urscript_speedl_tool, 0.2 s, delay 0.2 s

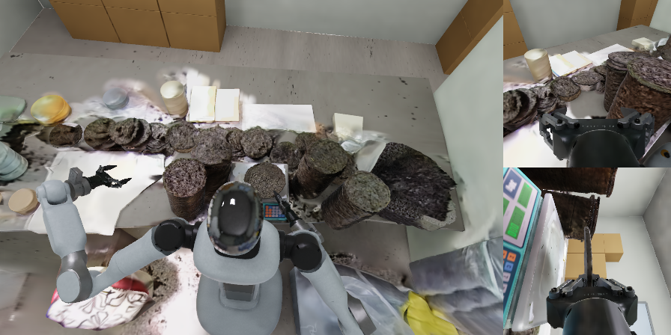R 145 1245 511, -52 4 85, -3 -100 3, 10. L -558 1114 555, 49 60 63, 80 -1 -61, 102. Camera 1540, 2 89 46, 100 -2 0

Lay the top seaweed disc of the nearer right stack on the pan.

speedl(in_tool([0.050, -0.108, -0.007, -0.05, -0.06, -0.02]), a=5) # right
rq_move(234) # right
speedl(in_tool([0.000, 0.000, 0.000, 0.00, 0.00, 0.00]), a=5) # left
rq_move(0) # left
